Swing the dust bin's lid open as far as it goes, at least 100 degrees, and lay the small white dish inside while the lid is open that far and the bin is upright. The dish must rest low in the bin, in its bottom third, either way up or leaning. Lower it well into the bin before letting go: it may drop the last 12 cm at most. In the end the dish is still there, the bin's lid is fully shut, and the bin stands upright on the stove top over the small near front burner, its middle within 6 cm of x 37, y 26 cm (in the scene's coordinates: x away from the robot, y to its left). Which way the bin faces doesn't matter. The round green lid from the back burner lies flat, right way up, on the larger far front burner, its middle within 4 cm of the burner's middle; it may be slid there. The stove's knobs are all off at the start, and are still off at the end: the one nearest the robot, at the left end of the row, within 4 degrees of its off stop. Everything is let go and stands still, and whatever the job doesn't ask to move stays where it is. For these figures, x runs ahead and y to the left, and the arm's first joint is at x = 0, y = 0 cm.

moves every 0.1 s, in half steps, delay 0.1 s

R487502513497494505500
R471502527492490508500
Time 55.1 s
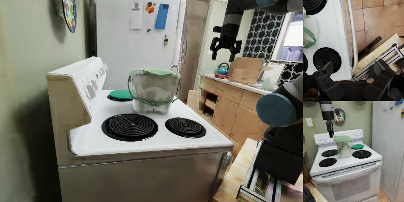C518 R591501438499600500599501512085

R442506554484478518500
R415508578477470524500
R390512602471460533500
R369514621466452538500
R357514632462448541500
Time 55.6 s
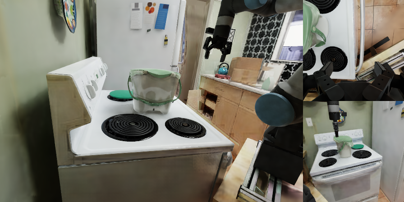C518 R581502446490599490596512523085

R351516640459444544500
R349516642459444546500
R347518643457444546500
R347518643457444546500
R345520641455442547500
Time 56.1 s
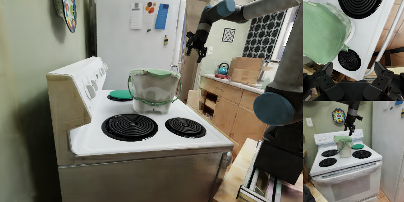C518 R559503467475590465581540544085

R344524629454440549500
R343530613452436552500
R345544576451434554500
R345556541449432554500
R358566497451434554500
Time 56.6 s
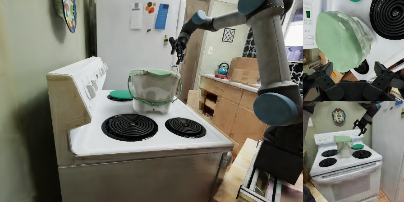C518 R536507486470571436550569552085

R371572465452438552500
R395566452461448544500
R417556449467458534500
R444540461477472524500
R465526473485482514500
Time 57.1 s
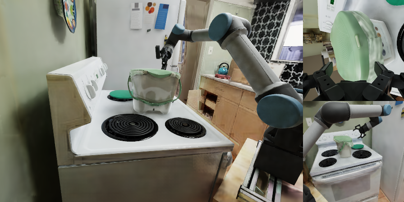C518 R518516483478548415516588545085

R482516484492490508500
R492510490495494503500
R495506495
R497504497
R499502496
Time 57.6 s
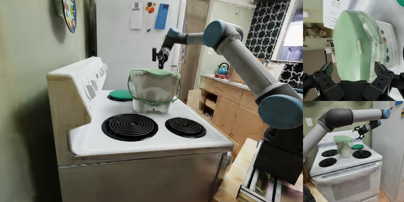C518 R514518480481542411509591542085

R500502498
hold
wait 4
R485502487496502501500
R472504474492504502500
R451508456488504503500
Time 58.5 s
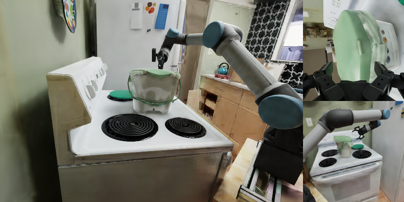C518 R514519480482542411509591541085

R433512439482506504500
R444512433484504503500
R456510432488504503500
R475504442492502502500
R488496454
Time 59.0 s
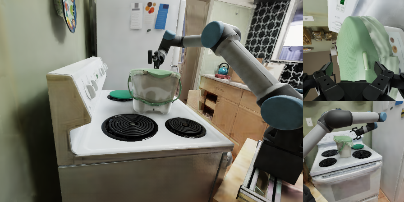C518 R506520472479535409508594534085

R495476470
R498460482
R500440490
R501426494
R499402488510500498500
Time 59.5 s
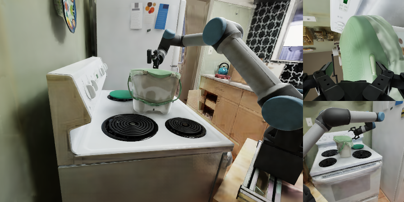C518 R505517467479534408508594533085

R500386480521500495500
R500366463535496492500
R502352446547494491500
R506348427554486492500
R511350411557478491500
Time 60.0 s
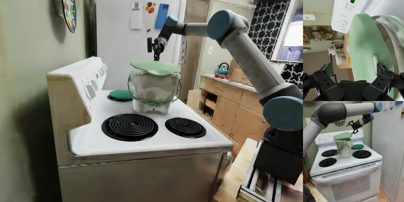C518 R505501464481545413510589544085

R515358394558474493500
R519366381560470493500
R524382368561468497500
R525394357561468499500
R530412348560468501500
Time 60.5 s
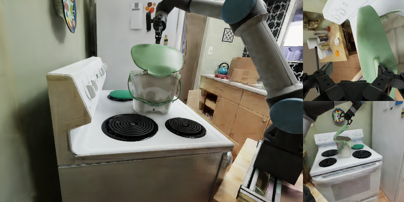C518 R507481448495570428506572569085

R530426340558468501500
R531446335558472503500
R530462333556474504500
R527480346552482505500
R524492361546488504500
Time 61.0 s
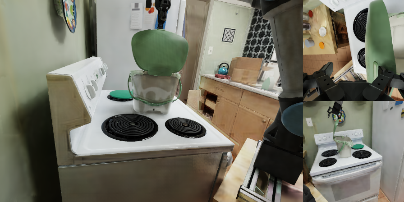C518 R511471424504588453493548588085

R520504379540494505500
R517510392536498504500
R516514404530500506500
R514514415528500504500
R511510438519500504500
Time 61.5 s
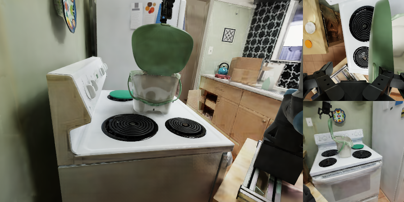C518 R513472406504596472489528595085

R509506459513500503500
R507502476507500503500
R505500487
R505500493
R503498495
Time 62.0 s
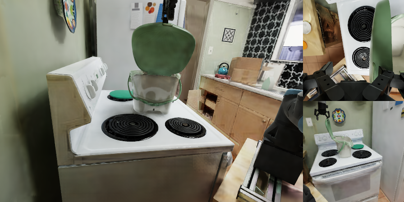C518 R514473400503598479489522597085

hold
hold
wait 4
R499480496
R498458490
R491438453500498498500
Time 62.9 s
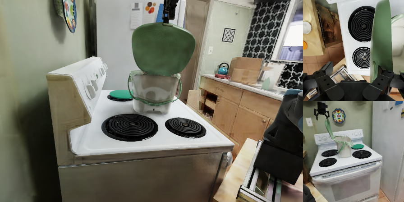C518 R515472399502598479488521597085

R484424418500496498500
R475444368498494498500
R468466331496490499500
R466512309496488499500
R464550301493488497500
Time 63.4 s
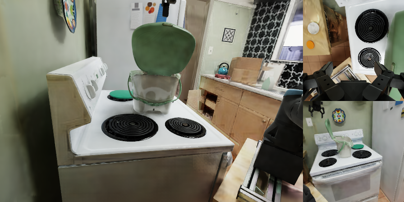C518 R512464385503598478486522597085

R463590305493486497488
R463620314493486497488
R465644325493484497481
R465660336491484498481
R467672343491484498483
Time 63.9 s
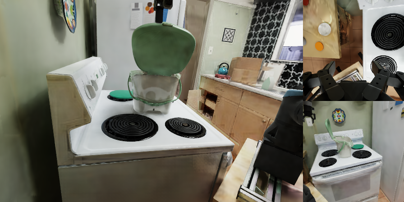C518 R507476357506597476479525595074

R468678347491484498485
R468682349493486495484
R471682351493486495485
R471684351493486495484
R471684351493484497485
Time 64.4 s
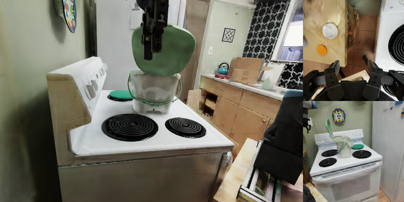C518 R502502334509596472472529592056

R471684351493484497483
R471684353493484497484
R475686352493486497485
R478688353493486497486
R487684359495490497493
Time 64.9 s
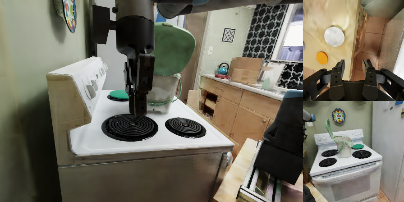C518 R497528312512595470465532588037

R495680366497494497494
R502656389
R506632408
R507592439
R506560462
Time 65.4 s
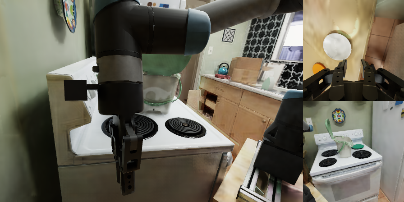C518 R496552293514594469462534586030

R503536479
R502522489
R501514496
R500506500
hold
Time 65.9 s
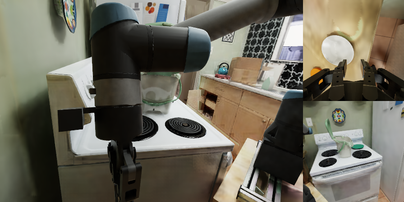C518 R497558289514594469463534586030

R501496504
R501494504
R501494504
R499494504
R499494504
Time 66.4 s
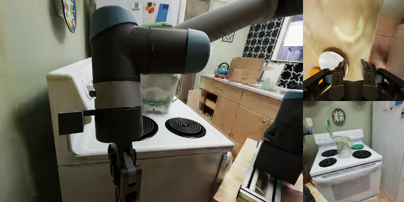C518 R497559289515594469463535586030

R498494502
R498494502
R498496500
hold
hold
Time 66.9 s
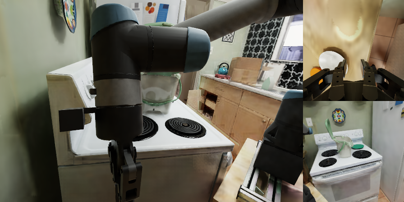C518 R497558290514594469463534586030

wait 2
R515512495
R533524491
R562544482
R586560473
R586566471
R579566470
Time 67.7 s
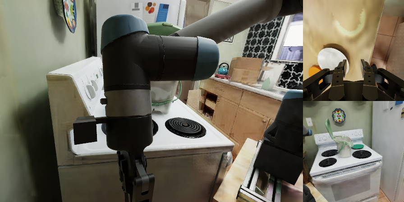C518 R503562288514594469463534586030

R559564472
R541560474
R526544480
R517534486
R512522491
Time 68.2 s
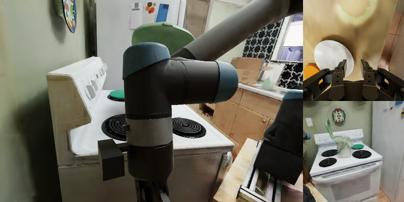C518 R511570285514594469463534586030

R509516494
R507512494
R505512497
R505510497500500500470
R503508497500500500470
